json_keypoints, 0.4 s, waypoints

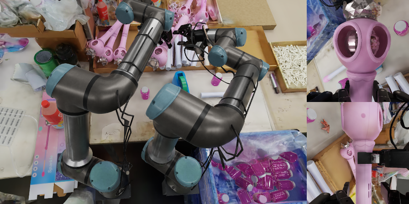R 617 -176 333, 48 72 -50, 28 42 86, 60. L 587 -122 310, -32 -48 -82, 45 68 -58, 40. Camera -120 12 1146, 43 -5 -90, -6 -100 3
{"right": {"points": [559.4, -262.3, 393.2, 605.8, -193.1, 298.0, 628.3, -159.4, 367.3]}, "left": {"points": [625.5, -64.6, 408.4, 600.7, -101.4, 293.0, 573.5, -142.6, 327.6]}}

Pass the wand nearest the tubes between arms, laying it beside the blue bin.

{"right": {"points": [576.1, -236.7, 374.4, 622.2, -167.0, 279.5, 644.8, -133.7, 348.4]}, "left": {"points": [625.5, -64.5, 408.4, 591.7, -115.1, 304.5, 582.5, -128.9, 316.2]}}
